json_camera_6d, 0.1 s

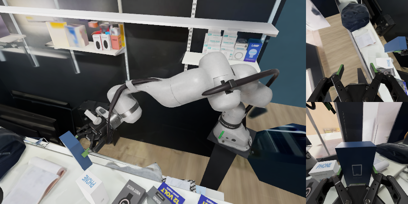R -329 206 722, -66 61 -43, -74 -42 53, 89. L -429 260 348, -40 47 79, 59 -52 61, 91. Camera 814, 0 -78 -63
{"right": {"position": [-0.329, 0.206, 0.722], "rotation": [-0.144, -0.667, -0.731, -0.736, -0.422, 0.529], "gripper": 0.089}, "left": {"position": [-0.429, 0.260, 0.348], "rotation": [-0.699, -0.712, 0.068, 0.592, -0.523, 0.614], "gripper": 0.091}}

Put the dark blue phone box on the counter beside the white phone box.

{"right": {"position": [-0.328, 0.211, 0.733], "rotation": [-0.135, -0.669, -0.731, -0.735, -0.428, 0.527], "gripper": 0.049}, "left": {"position": [-0.429, 0.260, 0.348], "rotation": [-0.699, -0.712, 0.068, 0.592, -0.523, 0.614], "gripper": 0.091}}
